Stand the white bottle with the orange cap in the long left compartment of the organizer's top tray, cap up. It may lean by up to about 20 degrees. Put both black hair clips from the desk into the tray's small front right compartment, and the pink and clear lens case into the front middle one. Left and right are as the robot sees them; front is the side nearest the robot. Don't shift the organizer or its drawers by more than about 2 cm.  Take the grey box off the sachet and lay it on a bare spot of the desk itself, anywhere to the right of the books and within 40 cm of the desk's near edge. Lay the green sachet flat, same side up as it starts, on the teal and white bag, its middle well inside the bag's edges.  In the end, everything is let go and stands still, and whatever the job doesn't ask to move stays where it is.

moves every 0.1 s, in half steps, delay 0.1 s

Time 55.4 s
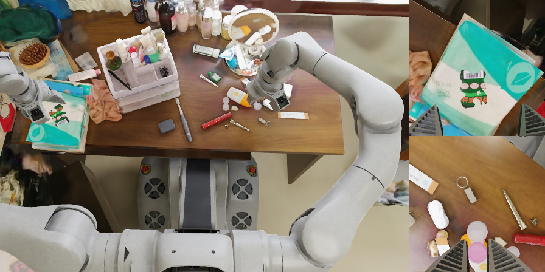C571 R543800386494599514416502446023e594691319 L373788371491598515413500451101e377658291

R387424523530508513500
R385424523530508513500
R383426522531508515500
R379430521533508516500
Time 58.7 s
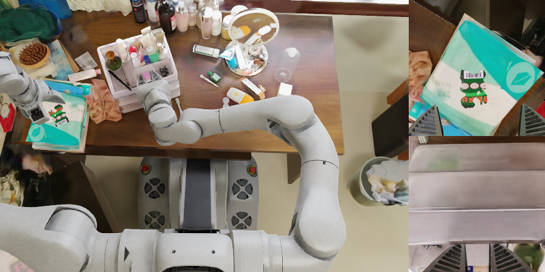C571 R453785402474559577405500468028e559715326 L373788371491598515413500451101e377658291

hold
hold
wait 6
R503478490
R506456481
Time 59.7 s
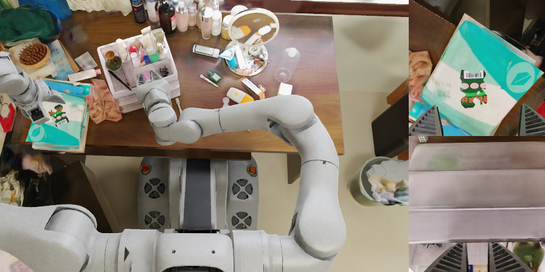C571 R453784401474559576405500468026e559714326 L373788371491598515413500451101e377658291

R512432474
R515422469
R546436470494506513504
R579456473488514526500e601482484
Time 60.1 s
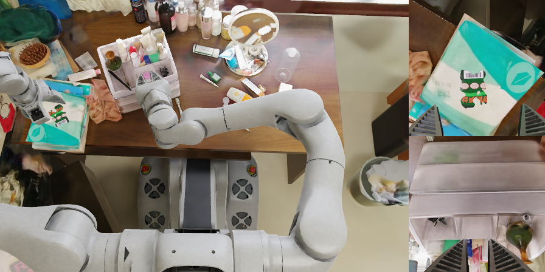C571 R456772395473559576405497468026e565710327 L373788371491598515413500451101e377658291

R617488486478528546506e639508453
R629510492472534559500
R635530496466538561505
R626532495463540562500
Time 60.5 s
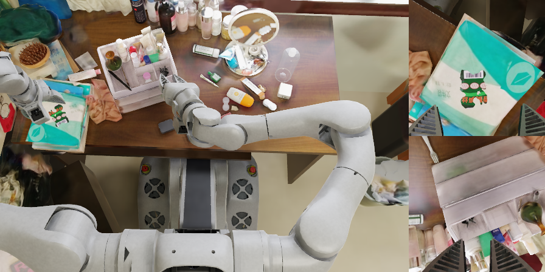C571 R475769391465561571408462487032e589711317 L373788371491598515413500451101e377658291

R618534495462540560505
R614540494460540557500
R609542497459540555500
R606544495458540552500
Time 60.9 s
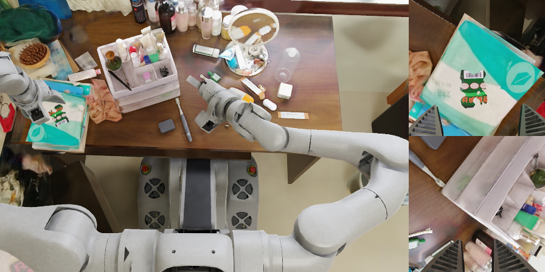C571 R496775390456563564435428525036e609714296 L373788371491598515413500451101e377658291

R599548496456538550505e544494415
R595552495454538549505e535494425
R596566484450538550505
R593562488452538549500
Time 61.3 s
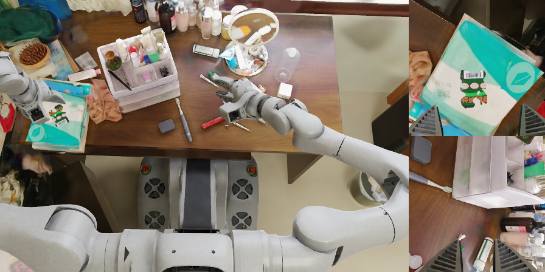C571 R514784390448564557477426563040e617712282 L373788371491598515413500451101e377658291

R595556497451538546505
R595554497450538544500
R599554498450536542505
R602560494448536541500
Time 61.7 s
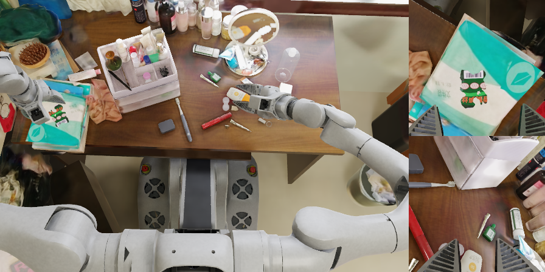C571 R532795389441565548520454586045e619711276 L373788371491598515413500451101e377658291

R602562494450534535505
R595564490454528530500
R569550491469518520500e486534506
R546538493480512513500e487532502
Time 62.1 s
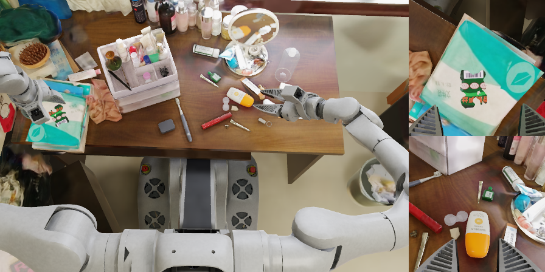C571 R552805389435564541547491588050e618714276 L373788371491598515413500451101e377658291

R518530482488506507500
R506518487
hold
hold
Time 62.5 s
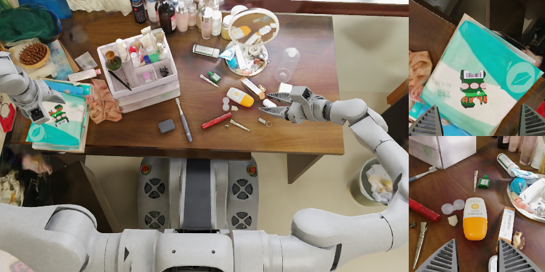C571 R556810387435565539551499586050e616718277 L373788371491598515413500451101e377658291

hold
R482512505
R467528513
R457538519
R455544518499498502500
R461542513
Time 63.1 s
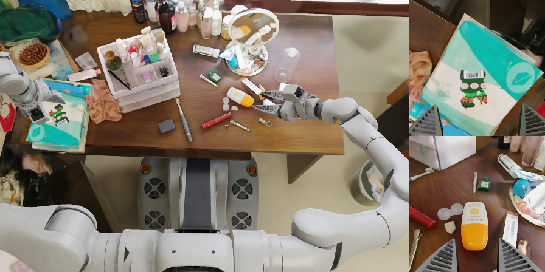C571 R550814391434564540551499586050e614722280 L373788371491598515413500451101e377658291

R464538510
R471528506
R478522504
R485516502
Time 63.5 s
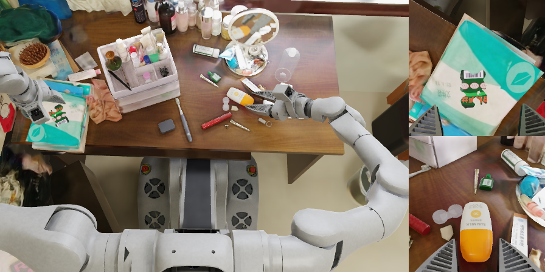C571 R544820394433563539551500586050e609726284 L373788371491598515413500451101e377658291

R489514501
R494510498
R497506495
R500506494501498498495
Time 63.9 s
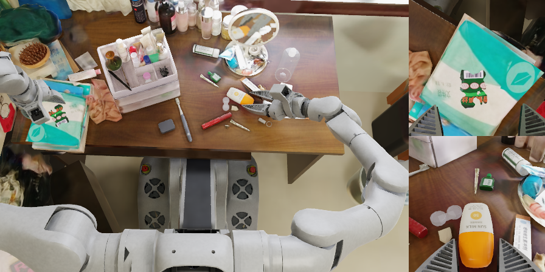C571 R543821395433563539551500586050e607728286 L373788371491598515413500451101e377658291

R500506494501498498495
R499504496501498498491
R499504496500500500491
R501500498500500500491
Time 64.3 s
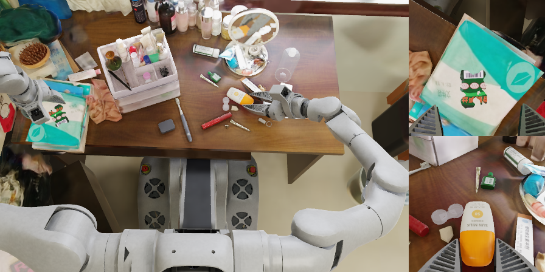C571 R543822395434564539550500586042e607728286 L373788371491598515413500451101e377658291

R501500498500500500491
R501500498500500500495
R500500500500500500495
R500500500500500500495
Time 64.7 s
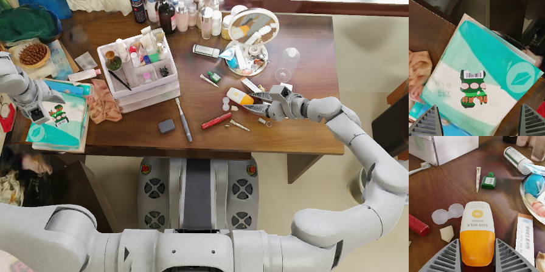C571 R543822394434564539550500586041e608728285 L373788371491598515413500451101e377658291

R500500500500500500506
hold
hold
R498474499
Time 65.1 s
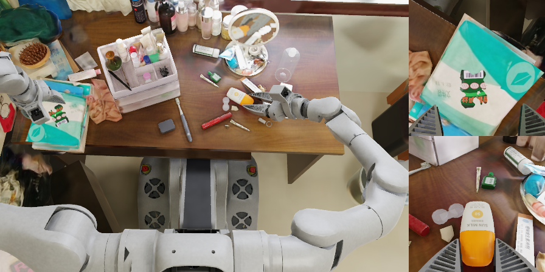C571 R543822394434564539550500586041e608727285 L373788371491598515413500451101e377658291

R496446499
R484418497508490494500
R470402497518480487500
R446396491533464479500
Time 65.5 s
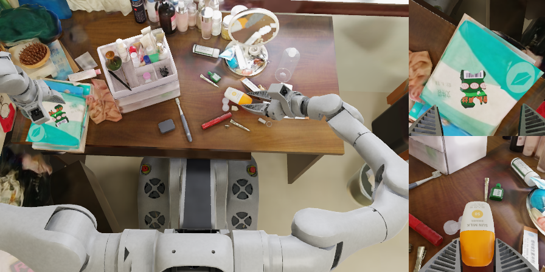C571 R539812391433565537545496589041e612722283 L373788371491598515413500451101e377658291

R430400482543452473500
R424404482548446472500
R425406484547444474500e502488507
R428410483547442476500e498496514
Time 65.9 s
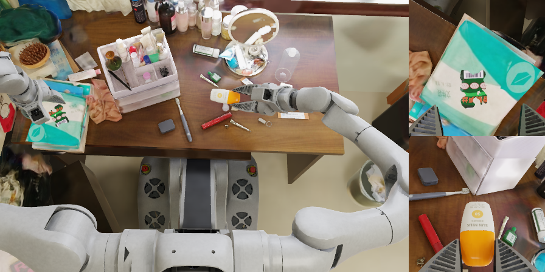C571 R526794387434567533509463593041e616715283 L373788371491598515413500451101e377658291

R430432469543442475500
R429432471544442477500
R432418484547442481500
R434424483548440479500
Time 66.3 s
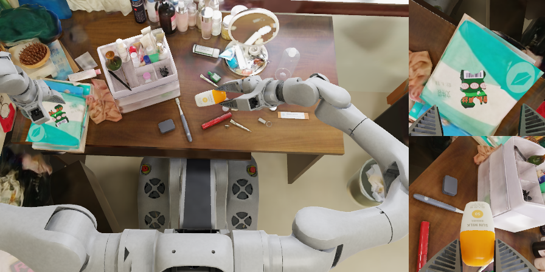C571 R513782381434570527465439571041e614714287 L373788371491598515413500451101e377658291

R434424485548438479500
R432430489547438482500e467506557
R433434495547438482500e457508562
R429452494544438484500
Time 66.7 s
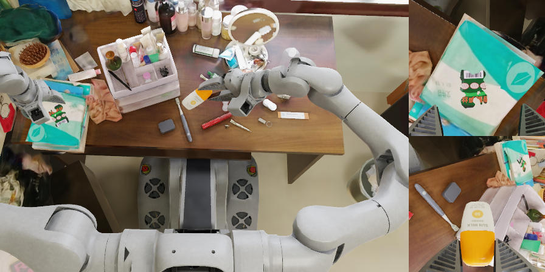C571 R500769378434572522433430526041e609713296 L373788371491598515413500451101e377658291

R427450500546438484500
R424446511548438487500
R421450514547436489500
R417458519545436488500
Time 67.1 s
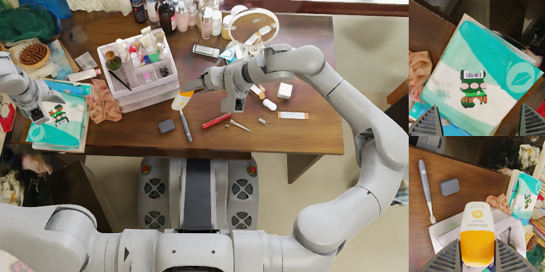C571 R487763378434574516425440472041e598713310 L373788371491598515413500451101e377658291

R414462523545436488500
R406468529544436492500
R402476530542434491500
R390482541546430493500e413426554
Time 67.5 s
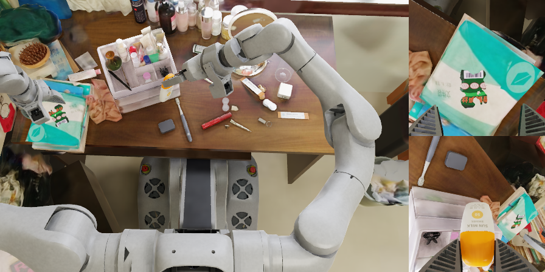C571 R473759383435575511442460429041e579709323 L373788371491598515413500451101e377658291

R377482551553420490500e406410552
R368470566557418492500e389412545
R366468565557418492500e367424536
R390470549545434495500e379444521
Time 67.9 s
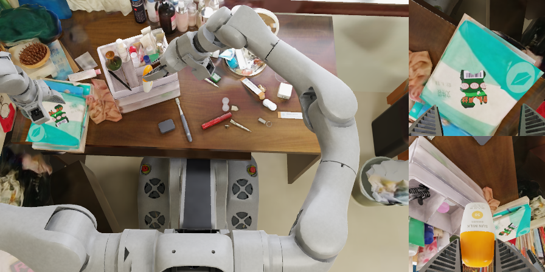C571 R456761392435576505473483405041e565700330 L373788371491598515413500451101e377658291

R416468530530458498500e406464508
R456476516515482500500
R482486505506494502500
R493490504
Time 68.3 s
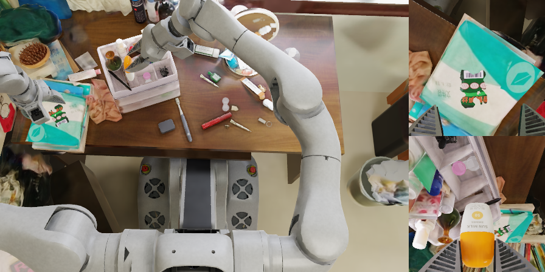C571 R443758397436577501497499400041e550694332 L373788371491598515413500451101e377658291

R495492503
R495492503
R495492503
R497494503
R497494503
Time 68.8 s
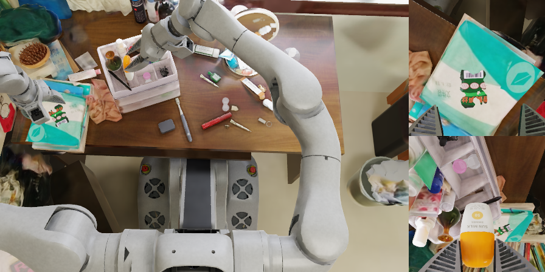C571 R443757397436577501498500400041e550694332 L373788371491598515413500451101e377658291

R498496501
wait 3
R498520499501500498500
R499542498501500496500
R501556496
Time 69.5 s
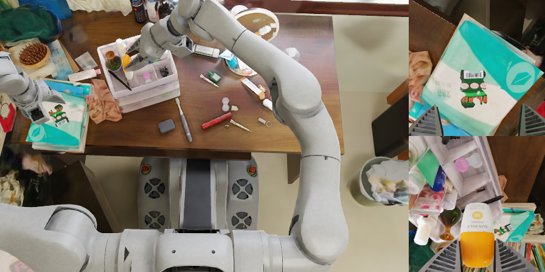C571 R442758397436577502498501400041e549694332 L373788371491598515413500451101e377658291

R504562495499500496500
R503556497
R501550496
R501540496
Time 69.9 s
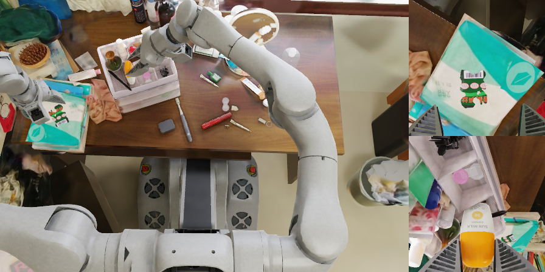C571 R442767397438578502498502400041e548698331 L373788371491598515413500451101e377658291

R501534496
R503530497e506504500
R503528497e506502500
R501508502
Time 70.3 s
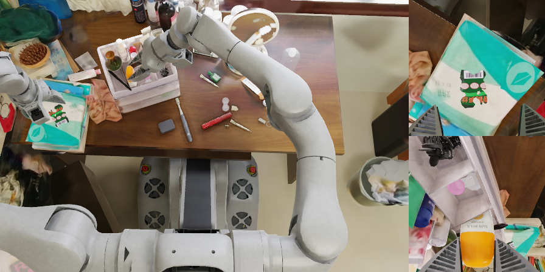C571 R442773397438578502498501400041e548700331 L373788371491598515413500451101e377658291

hold
R502504501500502500514
R502504501500502500509
R504506499
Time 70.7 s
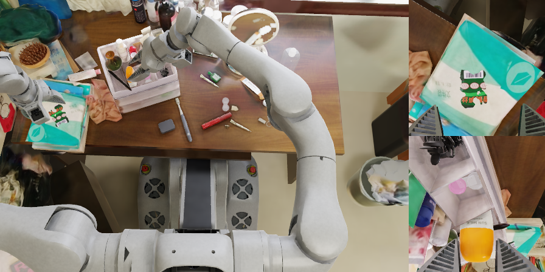C571 R442773397438578502498502400048e548700331 L373788371491598515413500451101e377658291

R504506499
R502504499
R502504499
hold
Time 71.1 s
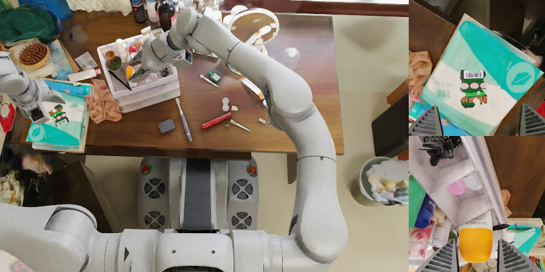C571 R442773397438578503498502400050e549700331 L373788371491598515413500451101e377658291

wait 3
R511482499
R521462498
R528444504
R526436505
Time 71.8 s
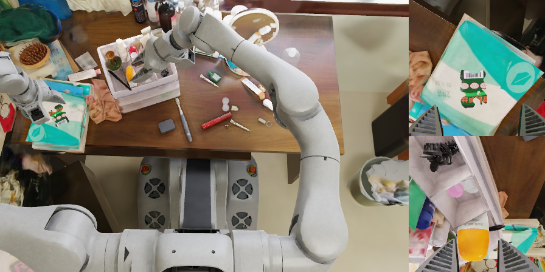C571 R445771396438579502498501400050e552698331 L373788371491598515413500451101e377658291

R530420505
R535404502
R565420505
R593444504
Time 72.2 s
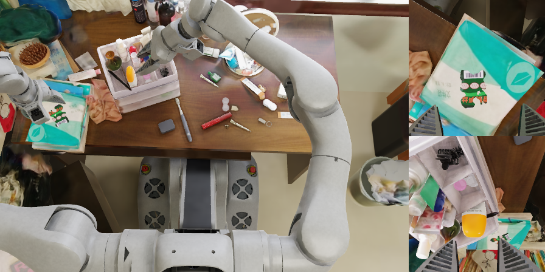C571 R453757396438579502498501400050e560691332 L373788371491598515413500451101e377658291

R617478505
R630498505e604482472
R636510506e600486465
R631500507
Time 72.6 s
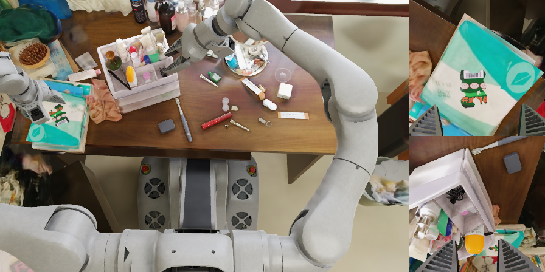C571 R476755395438579502497500400050e578687328 L373788371491598515413500451101e377658291

R623502507
R615506505
R584502504
R558500502
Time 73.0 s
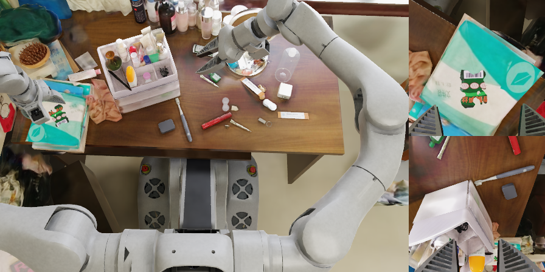C571 R500757396438578502497501400050e593687321 L373788371491598515413500451101e377658291

R527498502
R508496500e505486497
Re500486500
R496486507
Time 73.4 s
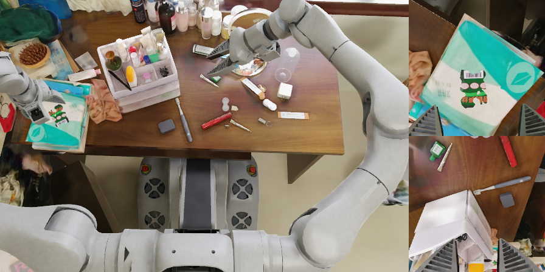C571 R506758395438579502497500400050e596687319 L373788371491598515413500451101e377658291

R494490507
R494492505
R495494503
R498494501
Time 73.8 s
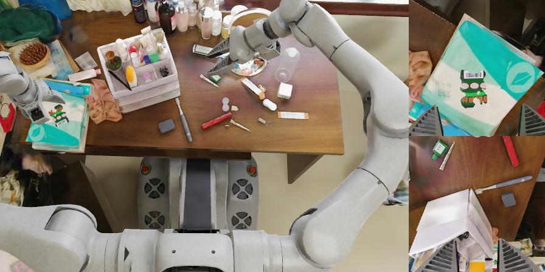C571 R505758396438578502497501400050e596686319 L373788371491598515413500451101e377658291

R498496501
hold
hold
hold
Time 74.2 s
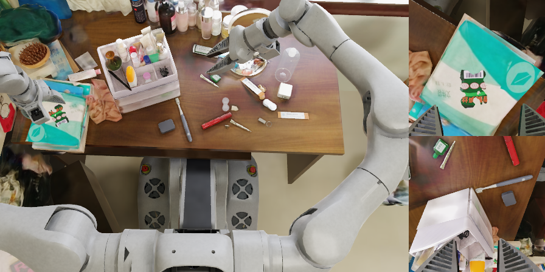C571 R505757396438578503498501400050e596686319 L373788371491598515413500451101e377658291

hold
hold
hold
hold
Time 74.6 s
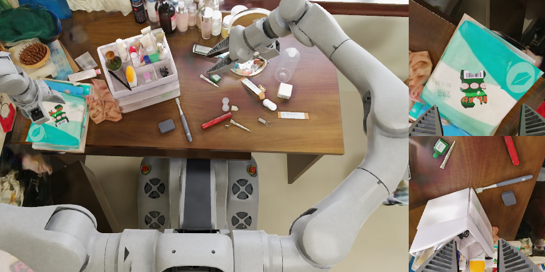C571 R505757396438578503498501400050e596686319 L373788371491598515413500451101e377658291

hold
hold
hold
hold
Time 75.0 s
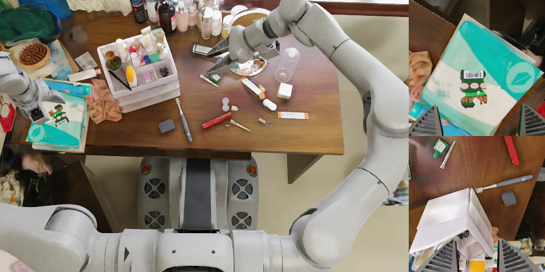C571 R505757396438578503498501400050e596686319 L373788371491598515413500451101e377658291

hold
hold
hold
hold
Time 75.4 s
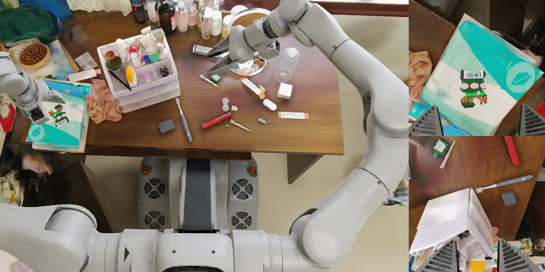C571 R505757396438578503498501400050e596686319 L373788371491598515413500451101e377658291

done
